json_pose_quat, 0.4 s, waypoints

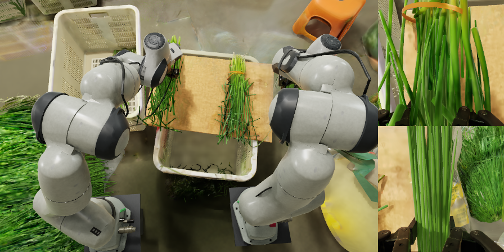R 484 -505 455, 4 2 -100, -14 -99 -3, 46. L 586 41 439, 16 -3 -99, -22 -97 0, 53. Camera -27 -32 1526, 32 -2 -95, -7 -100 0
{"right": {"position": [0.484, -0.505, 0.455], "rotation": [0.013, -0.997, 0.070, -0.020], "gripper": 0.046}, "left": {"position": [0.586, 0.041, 0.439], "rotation": [0.008, 0.990, -0.113, 0.082], "gripper": 0.053}}

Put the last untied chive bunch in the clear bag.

{"right": {"position": [0.514, -0.630, 0.433], "rotation": [0.002, -0.999, 0.016, -0.039], "gripper": 0.005}, "left": {"position": [0.649, 0.175, 0.446], "rotation": [0.008, 0.993, -0.070, 0.097], "gripper": 0.013}}
